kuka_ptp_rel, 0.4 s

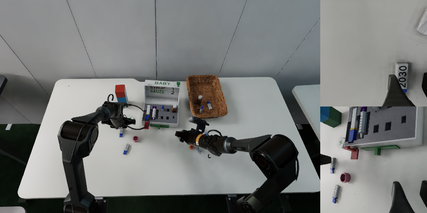R joints 33 100 -34 -21 -21 63, 314 -74 98, 53 52 -67, 1 -80 -60, 27. L joints -12 119 -70 3 37 -13, 392 228 41, 14 -1 -99, -5 -100 1, 33. Camera -89 43 963, 55 -2 -84, -2 -100 1

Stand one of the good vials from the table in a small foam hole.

R: GRIP(25.6)
L: PTP_REL {A1 0.10, A2 1.63, A3 0.44, A4 0.11, A5 -2.08, A6 -0.06}
L: GRIP(33.5)
